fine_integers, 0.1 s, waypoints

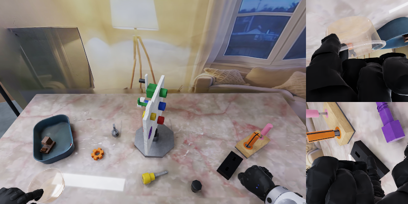R 322 -394 69, 13 -36 -92, -95 -32 -1, 52, tips -28 -119 183, -24 -185 188, -18 -134 104, -4 -136 98, 14 -135 95. L 247 373 83, 12 -65 -75, 97 -7 22, 0, tips 23 148 186, 17 159 175, 1 131 108, 14 131 99, 30 132 94. Camera 91 -13 720, 71 0 -71, 1 -100 0
32165,-39368,6872,23328,-16854,4708,5198,-2787,-11890,18318,-2388,-18461,18801,-1785,-13419,10430,-404,-13605,9803,1357,-13463,9526,24737,37295,8275,18728,16156,-4691,13,2273,14813,18622,1700,15936,17470,83,13074,10826,1393,13083,9867,3012,13172,9406

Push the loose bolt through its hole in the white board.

32276,-40212,5133,23289,-16868,4686,5475,-2787,-11890,18318,-2388,-18461,18801,-1788,-13420,10427,-404,-13605,9803,1360,-13463,9530,24818,37370,6835,18719,16148,-4654,0,2244,14821,18631,1682,15982,17502,83,13074,10825,1393,13083,9866,3012,13172,9405
